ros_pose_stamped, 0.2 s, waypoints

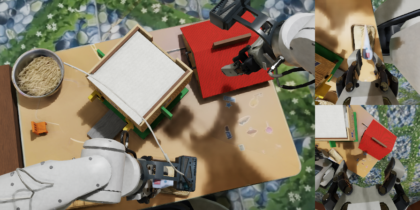R 429 -200 233, 33 26 -91, 63 -77 0, 112. L 216 1 56, -7 -39 -92, -98 20 -1, 30. Camera 164 8 949, 25 -4 -97, -14 -99 0
right_pose: {position: {x: 0.4293, y: -0.1999, z: 0.2329}, orientation: {x: -0.920, y: -0.328, z: -0.202, w: 0.071}}
right_gripper: {position: 0.1120}
left_pose: {position: {x: 0.2160, y: 0.0012, z: 0.0556}, orientation: {x: 0.617, y: -0.761, z: 0.130, w: 0.154}}
left_gripper: {position: 0.0299}

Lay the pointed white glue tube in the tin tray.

right_pose: {position: {x: 0.4292, y: -0.1999, z: 0.2330}, orientation: {x: -0.920, y: -0.328, z: -0.202, w: 0.071}}
right_gripper: {position: 0.1115}
left_pose: {position: {x: 0.2118, y: 0.0025, z: 0.0350}, orientation: {x: 0.619, y: -0.760, z: 0.125, w: 0.155}}
left_gripper: {position: 0.0139}
